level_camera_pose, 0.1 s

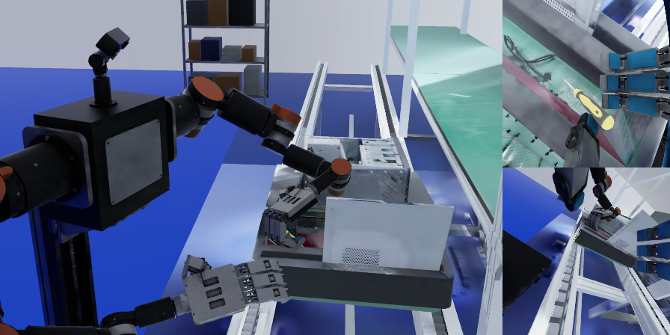R -50 712 1169, 2 62 78, -96 -20 19, 123, tips -101 -39 148, -152 -185 136, -124 -203 134, -94 -219 132. L 124 841 1622, 34 94 -1, -43 15 -89, 14, tips -101 69 133, -89 99 125, -59 107 117, -32 118 107. Base. Head 26 43. Camera 935, 0 34 94, 100 0 0
R487678542502562578404480519123t500500500i500500500m500500500r500500500 L531710655534594499457515411014t500500500i500500500m500500500r500500500 B500500500 E500500

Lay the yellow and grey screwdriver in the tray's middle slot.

R487678542502562579404480519125t500499500i501501500r500501500 L531710656534594499456515411020m498504504r498504505 E499499
